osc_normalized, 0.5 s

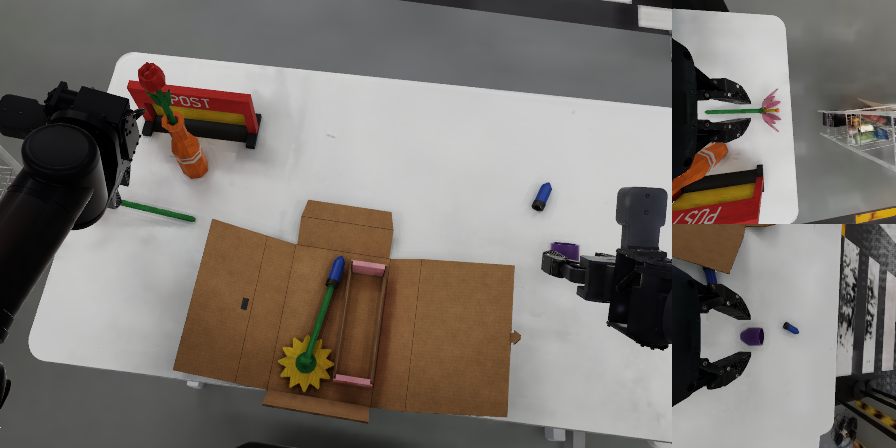R 464 -310 73, 48 2 -88, 5 -100 0, 61. L 491 427 86, 1 21 -98, 100 -6 0, 27. Camera 141 28 926, 37 4 -93, 12 -99 0

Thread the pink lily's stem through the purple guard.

[0.149, 0.001, -0.299, 0.000, 0.000, 0.000, -0.13, -0.002, 0.034, -0.281, 0.024, 0.003, 0.026, 0.53]
